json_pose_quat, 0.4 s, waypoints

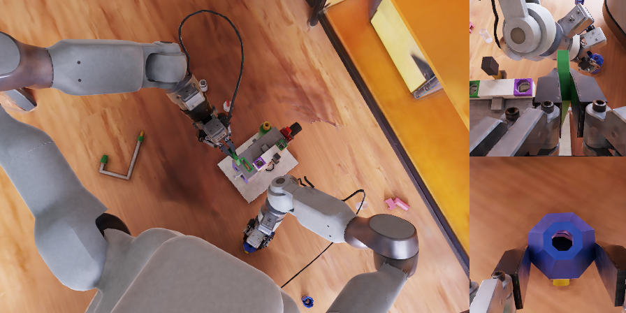R 140 -49 45, -57 4 -82, 6 100 1, 46. L 316 107 424, -24 -70 -67, -91 40 -9, 8. Camera 122 3 1427, 19 10 -98, 46 -89 0
{"right": {"position": [0.140, -0.049, 0.045], "rotation": [0.297, -0.026, -0.954, -0.012], "gripper": 0.046}, "left": {"position": [0.316, 0.107, 0.424], "rotation": [0.316, 0.487, -0.773, 0.256], "gripper": 0.008}}

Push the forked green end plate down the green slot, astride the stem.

{"right": {"gripper": 0.000}, "left": {"position": [0.329, 0.087, 0.419], "rotation": [0.343, 0.493, -0.761, 0.244], "gripper": 0.000}}
